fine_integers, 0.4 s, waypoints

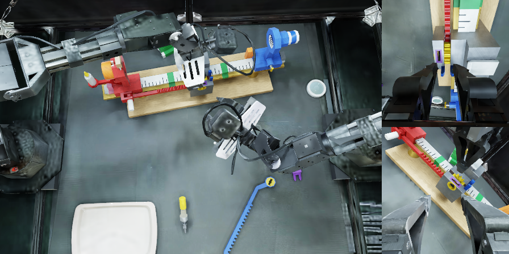R 75 -52 168, 72 53 -45, 69 -60 40, 41. L 177 -14 154, 2 -28 -96, 99 14 -2, 20. Camera -171 13 885, 27 -1 -96, -3 -100 0
7535,-5153,16826,-22209,-13649,-15980,4092,17686,-1374,15373,19156,22143,-2901,2030

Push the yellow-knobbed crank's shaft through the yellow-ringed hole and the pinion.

1777,4073,15044,-18571,-16558,-13185,4001,13111,-2115,26882,19372,20569,-3779,2021
